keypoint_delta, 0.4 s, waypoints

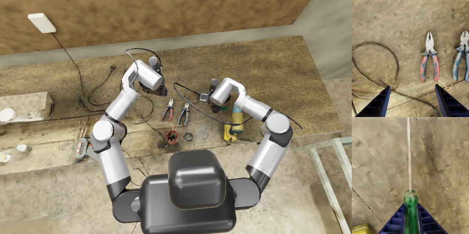R 238 1007 418, 3 99 16, 29 -16 94, 18. L -110 871 434, 6 97 23, 97 0 -26, 62. Camera 1083, -1 95 33, 100 1 0

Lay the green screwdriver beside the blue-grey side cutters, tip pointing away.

R467504478503498511508506468 L500500500504500499495500501
